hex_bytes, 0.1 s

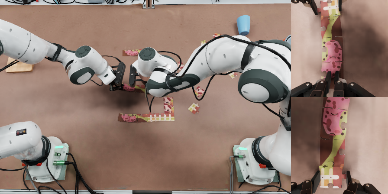R 0 1026 444, 0 100 0, 4 0 100, 54. L -158 1022 456, 36 93 -6, -18 1 -98, 12. Camera 1038, -1 94 35, 100 2 0

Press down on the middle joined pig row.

800800800800800800848800800800800800800DD3
